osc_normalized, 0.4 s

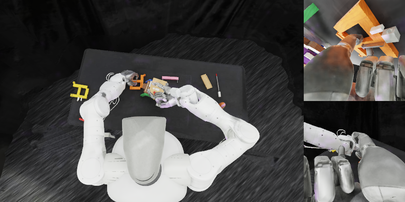R 427 -10 305, 55 81 21, 62 -57 54, 32, tips -46 -75 199, -44 -115 199, -24 -78 98, -3 -82 92, 18 -87 80. L 590 103 10, 0 -34 -94, 100 -1 1, 19, tips -43 79 195, -43 106 195, -25 75 101, -5 78 96, 15 80 86. Camera 42 -27 1288, 30 1 -96, 2 -100 -1

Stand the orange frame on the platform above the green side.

[0.000, 0.000, 0.000, 0.000, 0.000, 0.000, 0.28, 0.000, 0.000, 0.000, 0.000, 0.000, 0.000, 0.000, 0.000, 0.000, 0.000, 0.000, 0.000, 0.000, 0.000, 0.000, 0.000, 0.000, 0.000, 0.004, -0.002, -0.001, 1.00, 0.008, 0.016, -0.008, 0.007, -0.022, -0.009, 0.000, 0.000, 0.000, 0.000, 0.000, 0.000, 0.000, 0.000, 0.000]
